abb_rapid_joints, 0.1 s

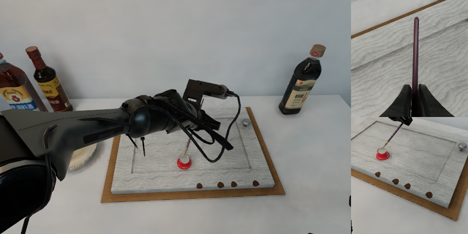R joints 29 0 -16 -1 46 0, 126 -222 199, 77 45 -45, 51 -86 0, 99. L joints -43 118 -85 28 21 -41, 428 -40 106, 60 -28 -75, -42 -91 0, 4. Camera 17 15 540, 70 1 -72, -1 -100 -2
T_ROB_R: MoveAbsJ [29.5,-0.3,-16.1,-0.8,46.1,-0.4], vmax, fine, tool0;
T_ROB_R: g_MoveTo 98.9;
T_ROB_L: MoveAbsJ [-42.9,117.6,-84.8,28.3,21.4,-41.2], vmax, fine, tool0;
T_ROB_L: g_MoveTo 4.0;

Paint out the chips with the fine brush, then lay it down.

T_ROB_R: g_MoveTo 99.8;
T_ROB_L: MoveAbsJ [-43.0,118.0,-84.1,29.5,20.2,-42.3], vmax, fine, tool0;
T_ROB_L: g_MoveTo 0.0;
